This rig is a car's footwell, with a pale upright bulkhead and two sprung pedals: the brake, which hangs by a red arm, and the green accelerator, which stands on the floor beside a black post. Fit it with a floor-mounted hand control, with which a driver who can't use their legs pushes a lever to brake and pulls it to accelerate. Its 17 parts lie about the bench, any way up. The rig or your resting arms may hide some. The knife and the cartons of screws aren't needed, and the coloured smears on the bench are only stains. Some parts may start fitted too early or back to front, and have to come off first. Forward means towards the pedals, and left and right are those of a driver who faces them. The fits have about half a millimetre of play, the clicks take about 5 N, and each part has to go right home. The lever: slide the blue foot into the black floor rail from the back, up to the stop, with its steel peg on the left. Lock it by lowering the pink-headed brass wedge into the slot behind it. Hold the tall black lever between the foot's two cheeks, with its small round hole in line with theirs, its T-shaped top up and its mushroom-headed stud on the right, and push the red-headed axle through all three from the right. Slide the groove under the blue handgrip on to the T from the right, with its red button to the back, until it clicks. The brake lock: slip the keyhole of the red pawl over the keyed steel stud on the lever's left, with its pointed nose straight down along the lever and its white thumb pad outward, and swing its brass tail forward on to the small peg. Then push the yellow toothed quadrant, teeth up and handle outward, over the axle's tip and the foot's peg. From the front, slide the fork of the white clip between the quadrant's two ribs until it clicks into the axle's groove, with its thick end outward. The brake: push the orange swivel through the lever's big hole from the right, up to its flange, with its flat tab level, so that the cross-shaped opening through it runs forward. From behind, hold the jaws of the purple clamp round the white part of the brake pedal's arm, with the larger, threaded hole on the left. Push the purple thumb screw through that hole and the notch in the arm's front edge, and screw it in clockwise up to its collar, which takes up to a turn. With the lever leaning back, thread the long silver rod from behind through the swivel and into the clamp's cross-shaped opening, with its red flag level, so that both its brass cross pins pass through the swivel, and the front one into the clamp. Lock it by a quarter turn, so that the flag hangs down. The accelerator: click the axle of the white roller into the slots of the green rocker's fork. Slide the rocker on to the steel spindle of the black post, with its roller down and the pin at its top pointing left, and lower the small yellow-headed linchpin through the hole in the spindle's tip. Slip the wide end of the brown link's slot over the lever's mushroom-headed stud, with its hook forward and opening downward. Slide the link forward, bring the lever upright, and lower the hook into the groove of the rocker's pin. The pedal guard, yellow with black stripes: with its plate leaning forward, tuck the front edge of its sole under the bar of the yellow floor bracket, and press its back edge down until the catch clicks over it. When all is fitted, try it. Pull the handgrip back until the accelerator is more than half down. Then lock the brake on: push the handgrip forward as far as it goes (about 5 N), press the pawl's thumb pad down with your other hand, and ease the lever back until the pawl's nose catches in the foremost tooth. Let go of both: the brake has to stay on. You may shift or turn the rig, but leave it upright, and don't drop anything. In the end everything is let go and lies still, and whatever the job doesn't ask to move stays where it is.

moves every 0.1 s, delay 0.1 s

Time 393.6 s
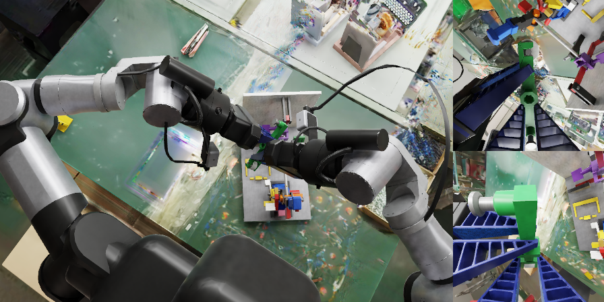C574 R515700304441574532574565484025e591661232 L526694312574565484465557574014e406650310

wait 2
R499500500
R499500500500500500514
R500500499500500500513
R500500500500500500511
hold
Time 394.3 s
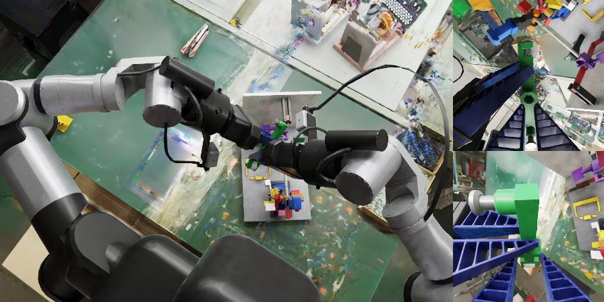C574 R515700304441574532574565484037e591661231 L526694312574565484465557574014e406650310

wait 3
R502498499
R504496498
R506493497
R506491496
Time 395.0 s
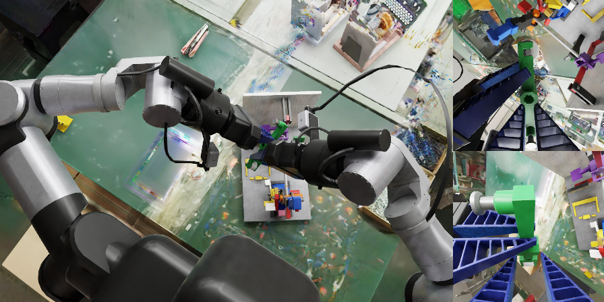C574 R516699303441574532574565483037e592660231 L526694312574565484465557574014e406650310

R508489495
R510487495
R511486495
R511485495
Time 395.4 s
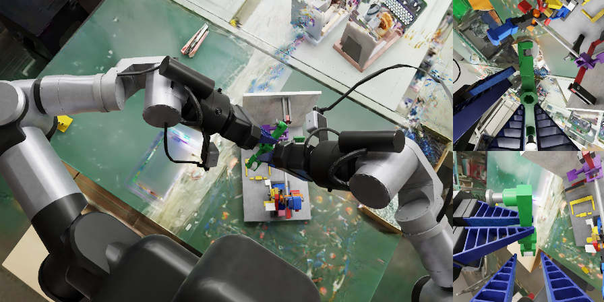C574 R520694301441574532574566483037e593658229 L526694312574565484465557574014e406650310

R506491497 L499512499
R502497499 L497524498
R506508502500500500493 L493541492
R511516504500500500493 L492550489499501501490
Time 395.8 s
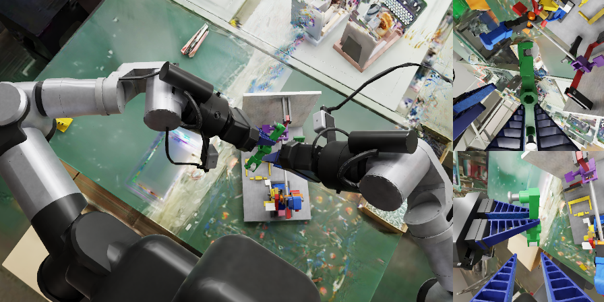C574 R522693301441574532574566484035e594658227 L525702312575565486466556575014e405653310

R517526507500501500494 L491547487
R520531509 L492539488
R515528508 L494529489
R507522507 L495523489
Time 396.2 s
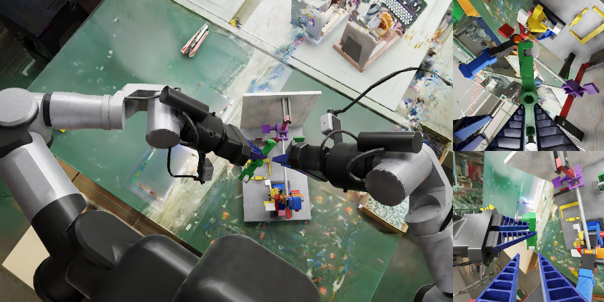C574 R529704304442574533574565484029e594663226 L521718308574566485465556575014e404658308

R500517506 L496516492
R497515505 L497513493
R495512504 L499507496
R496510504 L500503497
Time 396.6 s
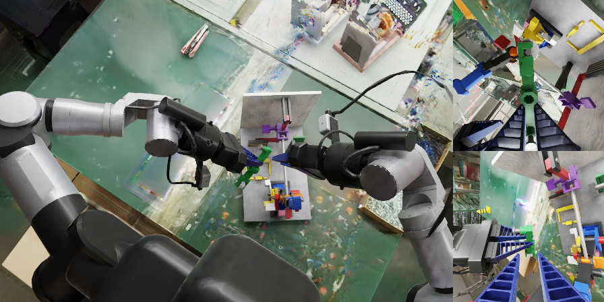C574 R528710306441574533574566484029e593666227 L520723306574566484465556575014e403660308

R498506502 L500501498
R499502501
hold
hold
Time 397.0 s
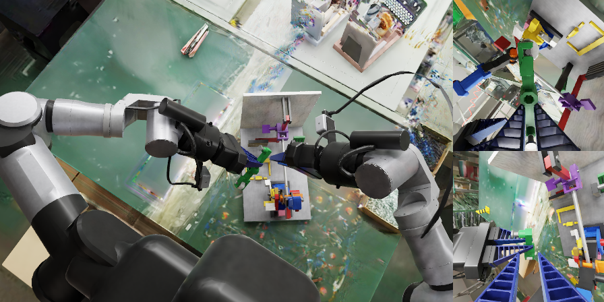C574 R527711307441574533574566484029e592667228 L520723306574566484466557575014e403660308

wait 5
R495508503
R491514506
R492511503
R494509503
R494509503
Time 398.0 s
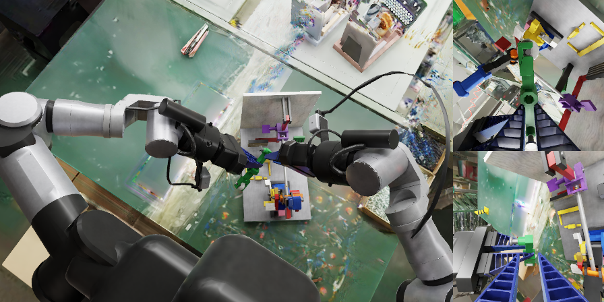C574 R524715309442574533574565484029e591669229 L520723306574566484466557575014e403661308

R494509502
R497505501
R497504501
R497505502
